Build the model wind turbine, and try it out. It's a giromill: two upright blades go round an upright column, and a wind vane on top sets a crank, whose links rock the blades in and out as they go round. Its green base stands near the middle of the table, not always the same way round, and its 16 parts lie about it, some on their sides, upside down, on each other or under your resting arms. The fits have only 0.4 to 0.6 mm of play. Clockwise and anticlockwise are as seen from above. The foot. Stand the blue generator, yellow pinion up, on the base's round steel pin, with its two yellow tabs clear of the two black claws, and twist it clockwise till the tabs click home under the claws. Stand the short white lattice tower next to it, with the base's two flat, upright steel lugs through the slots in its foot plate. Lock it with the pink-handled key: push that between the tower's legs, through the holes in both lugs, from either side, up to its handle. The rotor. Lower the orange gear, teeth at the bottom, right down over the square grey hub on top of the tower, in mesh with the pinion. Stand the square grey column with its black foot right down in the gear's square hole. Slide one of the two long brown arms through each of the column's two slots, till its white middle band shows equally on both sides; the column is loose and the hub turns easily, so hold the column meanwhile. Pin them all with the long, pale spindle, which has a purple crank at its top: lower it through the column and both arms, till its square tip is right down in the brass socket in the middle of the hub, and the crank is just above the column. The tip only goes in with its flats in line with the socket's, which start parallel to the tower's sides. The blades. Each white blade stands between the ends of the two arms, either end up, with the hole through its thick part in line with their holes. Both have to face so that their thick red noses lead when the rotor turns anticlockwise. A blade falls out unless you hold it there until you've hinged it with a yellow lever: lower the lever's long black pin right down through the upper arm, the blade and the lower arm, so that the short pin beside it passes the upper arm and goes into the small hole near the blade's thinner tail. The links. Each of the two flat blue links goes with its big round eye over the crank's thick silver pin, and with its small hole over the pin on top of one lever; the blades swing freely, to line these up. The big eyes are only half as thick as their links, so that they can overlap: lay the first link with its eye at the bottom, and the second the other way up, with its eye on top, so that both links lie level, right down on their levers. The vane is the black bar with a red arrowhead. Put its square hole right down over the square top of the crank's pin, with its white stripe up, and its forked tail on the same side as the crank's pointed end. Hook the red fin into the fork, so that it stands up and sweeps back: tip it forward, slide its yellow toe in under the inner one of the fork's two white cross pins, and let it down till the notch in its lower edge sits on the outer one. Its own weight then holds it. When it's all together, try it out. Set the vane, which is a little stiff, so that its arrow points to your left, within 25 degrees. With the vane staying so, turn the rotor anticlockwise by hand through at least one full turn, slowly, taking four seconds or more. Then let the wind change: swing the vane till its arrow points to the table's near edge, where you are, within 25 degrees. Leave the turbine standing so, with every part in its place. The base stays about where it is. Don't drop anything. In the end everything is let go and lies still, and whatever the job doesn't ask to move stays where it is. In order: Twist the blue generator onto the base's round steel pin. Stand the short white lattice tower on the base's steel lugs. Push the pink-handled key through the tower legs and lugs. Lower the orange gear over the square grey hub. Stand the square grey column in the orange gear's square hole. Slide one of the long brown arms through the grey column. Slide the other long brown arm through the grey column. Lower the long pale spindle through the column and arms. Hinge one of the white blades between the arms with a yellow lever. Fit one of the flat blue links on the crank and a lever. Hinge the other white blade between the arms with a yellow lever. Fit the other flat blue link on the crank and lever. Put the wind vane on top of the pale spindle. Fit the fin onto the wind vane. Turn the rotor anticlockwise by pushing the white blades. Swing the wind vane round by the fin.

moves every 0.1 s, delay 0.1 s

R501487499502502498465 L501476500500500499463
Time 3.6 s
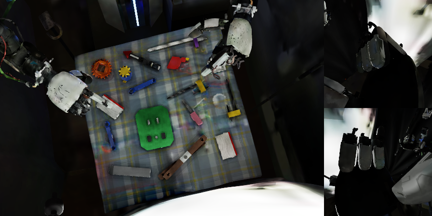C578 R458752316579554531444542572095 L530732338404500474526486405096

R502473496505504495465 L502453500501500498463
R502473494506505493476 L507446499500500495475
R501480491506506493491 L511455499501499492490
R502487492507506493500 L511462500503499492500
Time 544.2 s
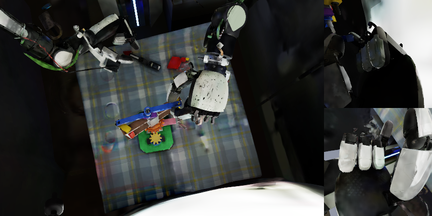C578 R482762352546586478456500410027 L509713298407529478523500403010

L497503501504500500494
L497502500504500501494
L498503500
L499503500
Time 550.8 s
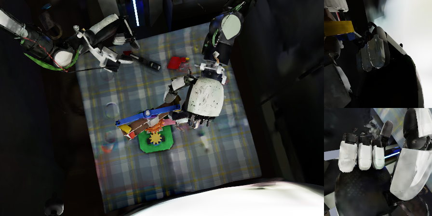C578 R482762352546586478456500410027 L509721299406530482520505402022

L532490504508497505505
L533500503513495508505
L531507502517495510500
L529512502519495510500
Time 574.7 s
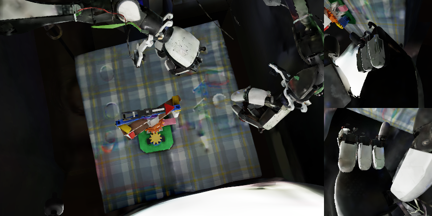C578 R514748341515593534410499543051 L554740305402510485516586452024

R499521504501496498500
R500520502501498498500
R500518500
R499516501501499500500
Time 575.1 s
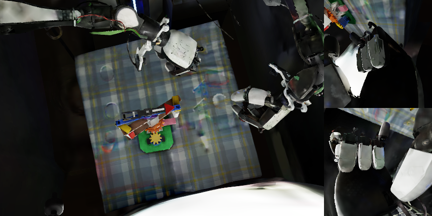C578 R514754342516592536408500540051 L554740305402510485516586452024

R500513501
R500511502501498499500
R500509502
R500508501
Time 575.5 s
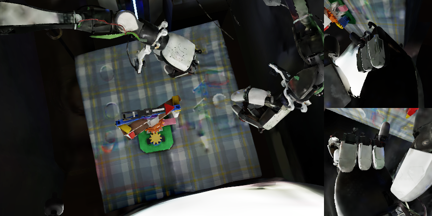C578 R514759342517591538408501539051 L554740305402510485516586452024

R500508500
R501509501500499500500
R501506501
R500503501
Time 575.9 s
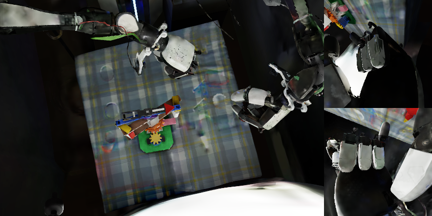C578 R514762343517591538408501539051 L554740305402510485516586452024

hold
hold
hold
R501507502
R501512503
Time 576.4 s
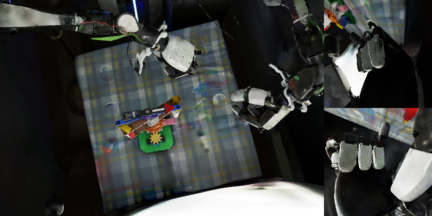C578 R514762343517591538408501539051 L554740305402510485516586452024

R501515503
R501513502
R501511502
R500506501
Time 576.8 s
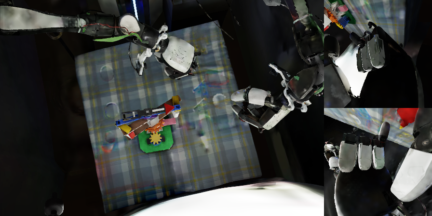C578 R514767344517591538408501539051 L554740305402510485516586452024

R500506501
R501506501
R501508501
R501508501
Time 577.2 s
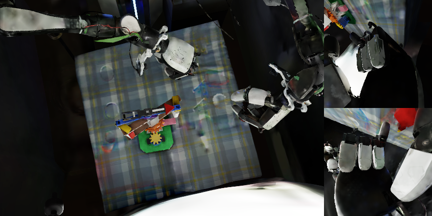C578 R515770344517591538408501538051 L554740305402510485516586452024

R500506501
R500503500
hold
hold
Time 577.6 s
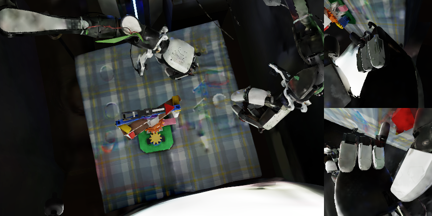C578 R515771345516591538408501538051 L554740305402510485516586452024

hold
R500501500
R500503500
R500504500
R500504500
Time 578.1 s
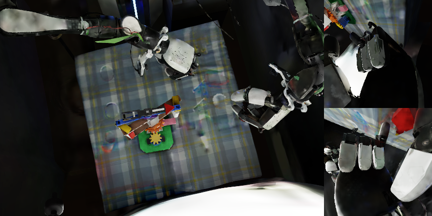C578 R515772345517591538408501538051 L554740305402510485516586452024

R500503500
R500503500
R500503500
R500504500
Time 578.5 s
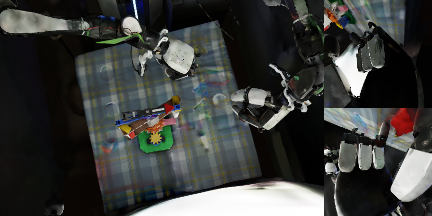C578 R515773344517591538408501538051 L554740305402510485516586452024

R500500500
hold
hold
hold
